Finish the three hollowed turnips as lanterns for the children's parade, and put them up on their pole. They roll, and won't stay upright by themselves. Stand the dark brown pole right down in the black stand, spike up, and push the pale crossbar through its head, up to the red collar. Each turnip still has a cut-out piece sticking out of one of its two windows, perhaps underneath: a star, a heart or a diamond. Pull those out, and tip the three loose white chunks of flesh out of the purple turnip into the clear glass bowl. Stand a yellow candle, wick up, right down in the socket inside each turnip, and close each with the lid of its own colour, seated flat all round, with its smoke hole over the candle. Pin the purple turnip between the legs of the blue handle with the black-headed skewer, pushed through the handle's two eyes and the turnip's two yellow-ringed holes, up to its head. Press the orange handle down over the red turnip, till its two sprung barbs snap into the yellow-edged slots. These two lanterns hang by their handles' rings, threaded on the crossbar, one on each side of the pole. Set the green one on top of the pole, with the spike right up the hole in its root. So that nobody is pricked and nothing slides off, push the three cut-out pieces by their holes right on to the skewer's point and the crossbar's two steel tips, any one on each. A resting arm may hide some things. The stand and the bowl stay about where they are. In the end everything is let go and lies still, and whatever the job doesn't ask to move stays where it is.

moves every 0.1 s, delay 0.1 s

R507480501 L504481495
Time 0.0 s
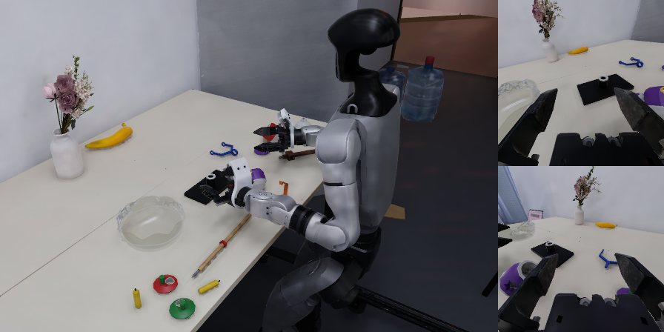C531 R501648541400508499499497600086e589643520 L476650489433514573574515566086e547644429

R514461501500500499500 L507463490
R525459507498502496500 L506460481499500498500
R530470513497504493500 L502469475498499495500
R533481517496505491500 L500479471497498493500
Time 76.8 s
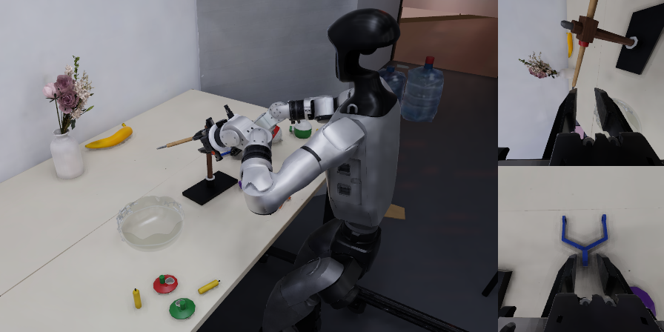C531 R485671560444576533552501585029e553620539 L467624491438550560545586475025e505611421

R500502499
R500502499
hold
R500501499501499500471
R500501499501499500471
R500501498501499500485
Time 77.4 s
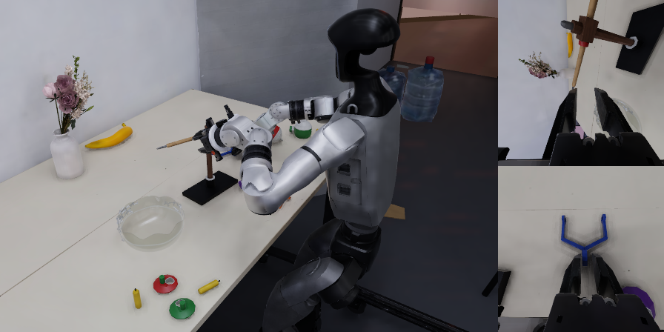C531 R485671560444576534552501585011e553620539 L467624491438550560545586475025e505611421

R501502499501500499494
R501502499501500499494
R501503500501500499494
R500503499
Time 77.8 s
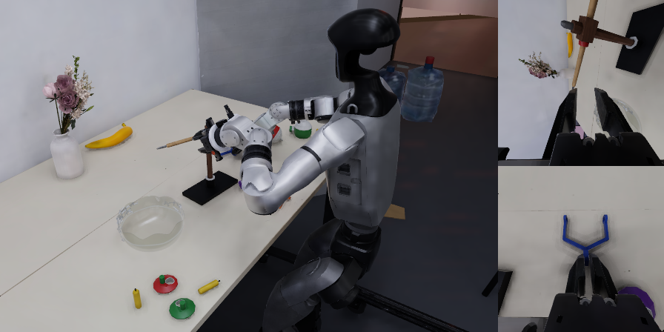C531 R484671560444575534552500585007e553620539 L467624491438550560545586475025e505611421

R501503499
hold
R500501499
R501502499
R501502499
R500502499
R501502499
R501502499
hold
R501502499
R501502499
R501502499
R501502499
hold
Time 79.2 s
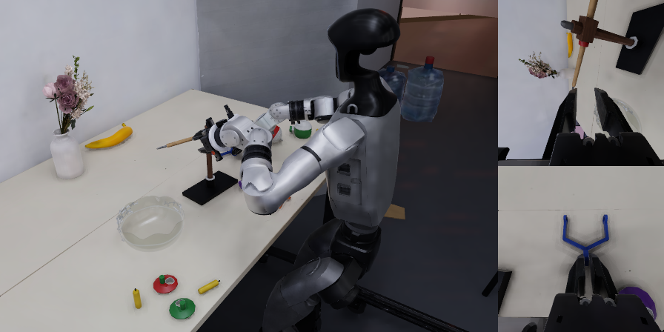C531 R484671560444575534552500585007e553620539 L467624491438550560545586475025e505611421

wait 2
R501487499499499500494
R502473499
R505468495492497504494
R506469491486494508494
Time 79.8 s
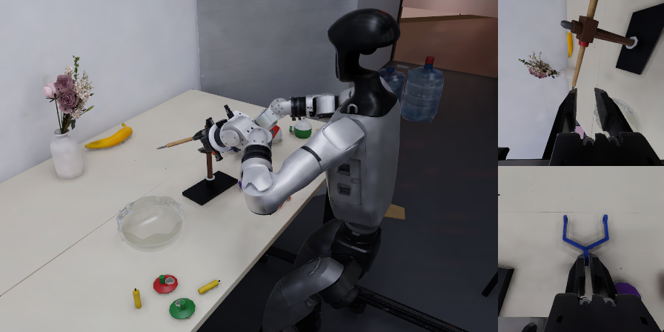C531 R486667561444576534551499586007e556619541 L467624491438550560545586475025e505611421

R509473486482493511494
R510477480480492511494
R510478474479491512494
R509477472480491512494
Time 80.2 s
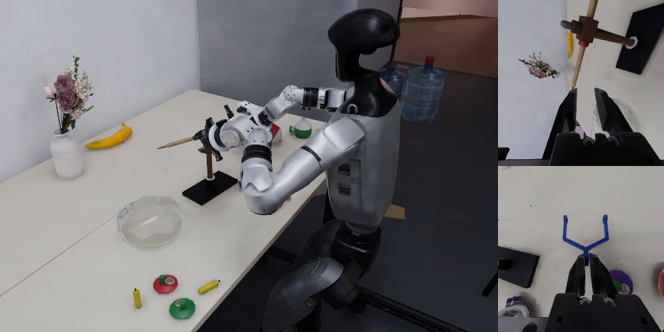C531 R491659557436575516544519588007e565617547 L467624491438550560545586475025e505611421

R510479467480491513494
R510479465480492513494e523513498
R510480462480492513494e522516495 L509501507504505504500
R508478463481492513494 L518501514508509509500
